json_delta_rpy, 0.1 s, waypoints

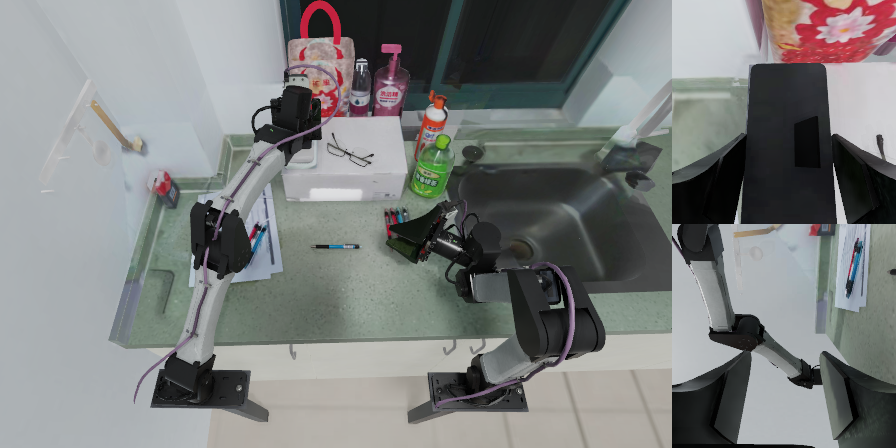R 305 -123 188, 49 87 0, -1 0 -100, 60. L 633 114 203, 89 3 -45, 3 -100 -1, 71. Camera -115 4 920, 52 1 -85, 1 -100 0

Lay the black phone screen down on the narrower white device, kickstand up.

{"right": {"position": {"x": 0.1, "y": 0.1, "z": 0.7}, "rotation": {"roll": -0.6, "pitch": 0.0, "yaw": 0.2}}, "left": {"position": {"x": -1.3, "y": -4.1, "z": -16.3}, "rotation": {"roll": 0.7, "pitch": 1.7, "yaw": -0.4}, "grip": 0.65}}
